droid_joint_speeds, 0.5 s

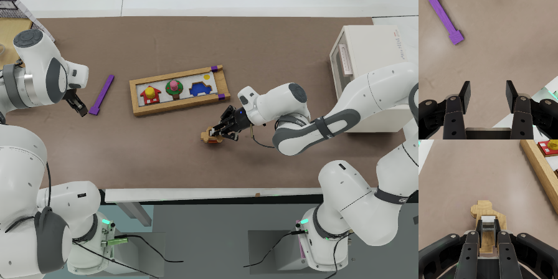R joints 118 -43 -95 -158 -48 178 -27, 310 -46 72, -1 70 -72, 100 1 0, 19. L joints 7 -44 -13 -151 -11 109 54, 330 410 208, 1 0 -100, -73 -68 0, 49. Camera -241 -13 1200, 42 0 -91, -1 -100 0

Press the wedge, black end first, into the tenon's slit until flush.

[0.00, -0.01, -0.02, 0.00, -0.01, 0.02, -0.01, 0.62, 0.00, 0.00, 0.00, 0.00, 0.00, 0.00, 0.00, 0.44]
